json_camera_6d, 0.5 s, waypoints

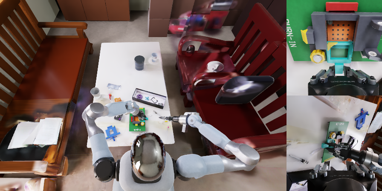R 154 190 1269, -73 3 68, -68 -18 -71, 40. L 27 226 1452, 49 46 74, -1 -85 53, 22. Camera 1383, 2 -53 -85
{"right": {"position": [0.154, 0.190, 1.269], "rotation": [-0.106, 0.983, -0.149, -0.675, -0.181, -0.715], "gripper": 0.040}, "left": {"position": [0.027, 0.226, 1.452], "rotation": [-0.871, 0.273, 0.409, -0.015, -0.845, 0.534], "gripper": 0.022}}

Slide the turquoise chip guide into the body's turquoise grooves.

{"right": {"position": [0.154, 0.191, 1.269], "rotation": [-0.108, 0.983, -0.150, -0.675, -0.184, -0.715], "gripper": 0.041}, "left": {"position": [0.017, 0.226, 1.451], "rotation": [-0.872, 0.270, 0.408, -0.012, -0.846, 0.533], "gripper": 0.000}}
